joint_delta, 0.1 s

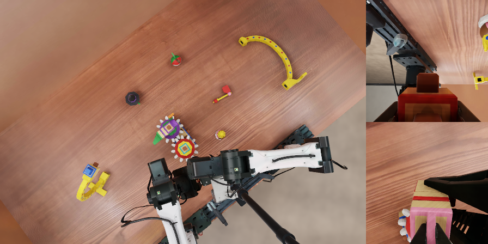R joints 58 91 92 -77 -12 -102, 144 52 243, -6 30 -95, 31 91 27, 5. L joints -19 76 55 -72 44 -92, 147 73 184, -25 -66 -71, 95 -31 -5, 31. Camera 253 65 1273, 7 -6 -100, -61 -79 0

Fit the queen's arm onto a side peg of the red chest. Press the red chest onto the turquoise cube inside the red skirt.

R503486499511506514495 L498500489501468511469
